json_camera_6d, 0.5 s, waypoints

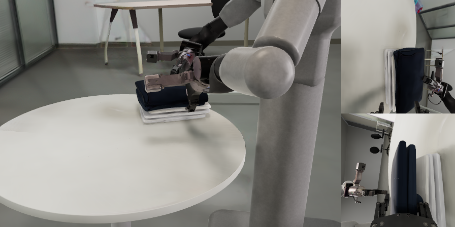R 1 -104 1436, -32 60 -73, -8 75 65, 55. L 51 -55 1249, -22 23 95, -15 -97 20, 69. Camera 545, 0 -92 -38
{"right": {"position": [0.001, -0.104, 1.436], "rotation": [-0.943, -0.270, 0.193, -0.082, 0.752, 0.654], "gripper": 0.055}, "left": {"position": [0.051, -0.055, 1.249], "rotation": [-0.963, 0.104, -0.247, -0.154, -0.968, 0.196], "gripper": 0.069}}

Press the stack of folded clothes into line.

{"right": {"position": [-0.003, -0.119, 1.463], "rotation": [-0.941, -0.294, 0.168, -0.096, 0.706, 0.701], "gripper": 0.066}, "left": {"position": [0.051, -0.055, 1.249], "rotation": [-0.963, 0.104, -0.247, -0.155, -0.968, 0.197], "gripper": 0.070}}
